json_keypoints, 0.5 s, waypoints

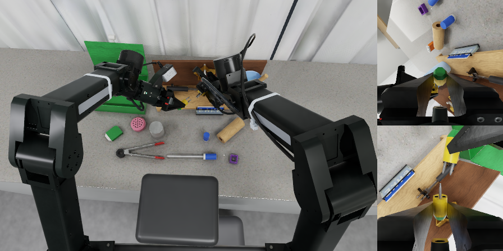R 464 -46 177, 51 37 -77, 44 66 61, 20. L 419 27 166, -1 -79 -61, 56 50 -66, 20. Camera 90 -10 814, 37 2 -93, 0 -100 -2
{"right": {"points": [402.7, -90.9, 270.0, 455.2, -59.4, 164.9, 472.9, -33.3, 189.1]}, "left": {"points": [419.6, 122.1, 239.3, 430.0, 36.6, 153.4, 407.6, 16.8, 179.6]}}

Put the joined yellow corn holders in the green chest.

{"right": {"points": [393.9, -83.4, 263.7, 449.1, -32.5, 169.2, 462.8, -19.7, 187.8]}, "left": {"points": [415.0, 123.6, 245.6, 419.7, 31.4, 167.9, 405.8, 18.6, 186.8]}}
